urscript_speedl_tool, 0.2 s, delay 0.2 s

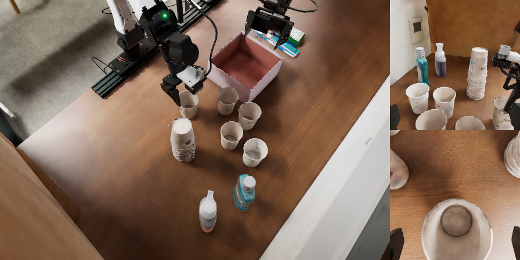R -20 760 516, 28 90 -33, -73 -2 -68, 86. L 192 621 615, -45 2 -89, -89 -2 45, 91. Camera 871, 0 89 46, 100 0 0

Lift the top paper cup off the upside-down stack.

speedl(in_tool([0.091, 0.103, -0.076, -0.10, 0.29, 0.10]), a=5) # right
rq_move(26) # right
speedl(in_tool([0.000, 0.000, 0.000, 0.00, 0.00, 0.00]), a=5) # left
rq_move(9) # left
